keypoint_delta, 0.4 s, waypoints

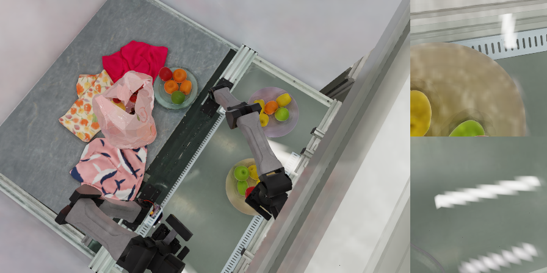R -143 852 -259, 18 97 -19, 74 -26 -61, 74. L 185 903 -49, 8 96 -28, -66 -16 -73, 61. Camera 1053, 0 98 19, 100 0 0

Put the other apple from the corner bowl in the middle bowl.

R500500500500500500500500500 L518567469505504511506495491
